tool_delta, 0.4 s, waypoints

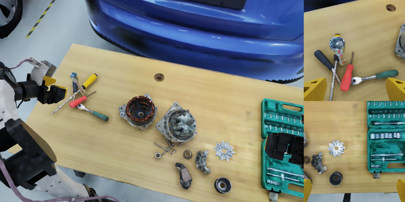R 361 510 137, 13 90 43, 97 -2 -25, 94. L -342 622 403, 50 65 58, 80 -7 -60, 66. Camera 824, 0 88 48, 100 0 0

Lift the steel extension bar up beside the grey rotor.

L505468520495513512499
